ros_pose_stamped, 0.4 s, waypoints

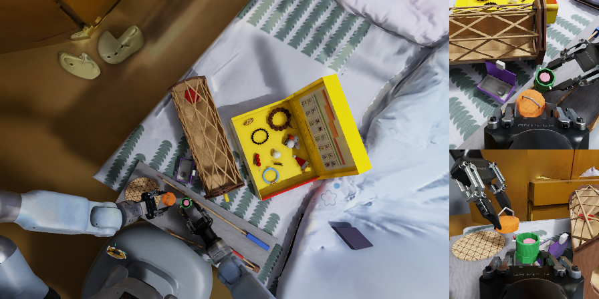R 385 17 100, 39 86 -34, 91 -41 0, 41. L 369 86 139, 35 -36 -87, -72 -70 0, 48. Camera 570 -40 1460, 5 3 -100, 49 -87 0
right_pose: {position: {x: 0.3854, y: 0.0169, z: 0.0997}, orientation: {x: -0.687, y: -0.443, z: -0.483, w: 0.313}}
right_gripper: {position: 0.0406}
left_pose: {position: {x: 0.3687, y: 0.0862, z: 0.1388}, orientation: {x: 0.890, y: -0.377, z: 0.238, w: 0.102}}
left_gripper: {position: 0.0485}

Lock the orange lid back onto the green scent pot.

right_pose: {position: {x: 0.3846, y: 0.0173, z: 0.0990}, orientation: {x: -0.689, y: -0.446, z: -0.480, w: 0.310}}
right_gripper: {position: 0.0000}
left_pose: {position: {x: 0.3798, y: 0.0419, z: 0.1628}, orientation: {x: 0.902, y: -0.344, z: 0.243, w: 0.094}}
left_gripper: {position: 0.0049}
